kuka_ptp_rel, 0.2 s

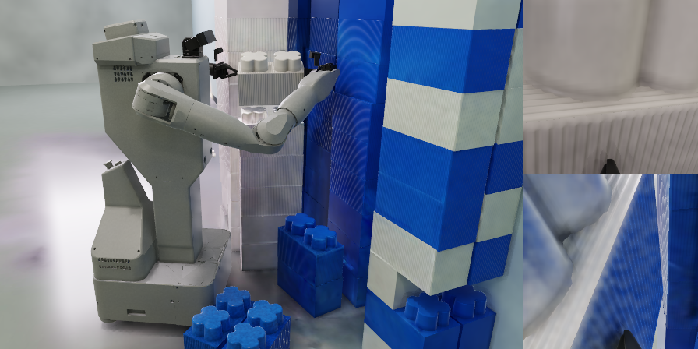R joints -68 2 53 71 -43 -36 65, 520 344 965, -45 86 -22, 89 44 -10, 0. L joints -47 12 98 -158 79 46 36, 201 366 983, 96 -27 -7, -28 -96 -9, 0. Camera 532 -1753 1268, -9 93 -34, 100 10 0

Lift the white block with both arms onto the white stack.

R: PTP_REL {A1 -0.97, A2 0.50, A3 1.79, A4 -1.03, A5 -1.39, A6 1.07, A7 -0.88}
L: PTP_REL {A1 0.04, A2 -1.52, A3 0.21, A4 -0.03, A5 -1.09, A6 -0.01, A7 0.42}
